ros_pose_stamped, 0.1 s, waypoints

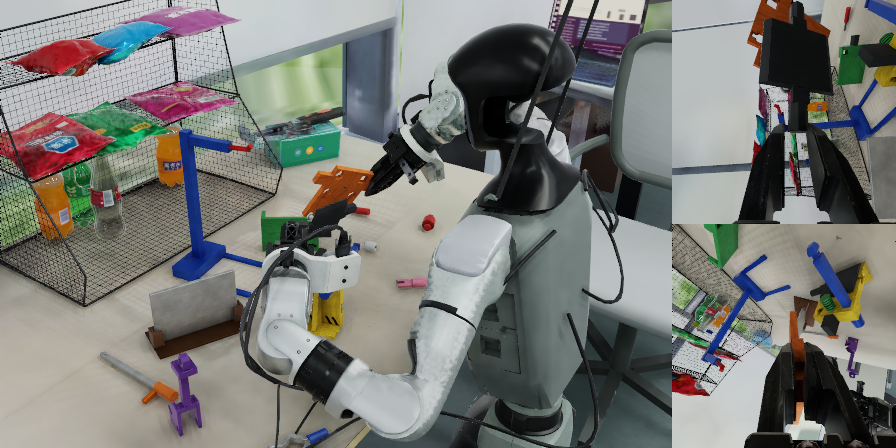R 252 -56 210, 59 38 -72, -78 50 -38, 8. L 261 129 214, 57 -82 -1, 8 6 -99, 14. Camera -261 819 710, 48 -73 -49, -84 -55 0
right_pose: {position: {x: 0.2524, y: -0.0559, z: 0.2103}, orientation: {x: -0.500, y: 0.779, z: -0.001, w: 0.377}}
right_gripper: {position: 0.0080}
left_pose: {position: {x: 0.2607, y: 0.1291, z: 0.2137}, orientation: {x: -0.178, y: 0.686, z: -0.661, w: 0.245}}
left_gripper: {position: 0.0144}

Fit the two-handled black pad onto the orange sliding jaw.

right_pose: {position: {x: 0.2516, y: -0.0554, z: 0.2101}, orientation: {x: -0.501, y: 0.779, z: -0.005, w: 0.377}}
right_gripper: {position: 0.0000}
left_pose: {position: {x: 0.2636, y: 0.0837, z: 0.2132}, orientation: {x: -0.075, y: 0.743, z: -0.620, w: 0.241}}
left_gripper: {position: 0.0000}
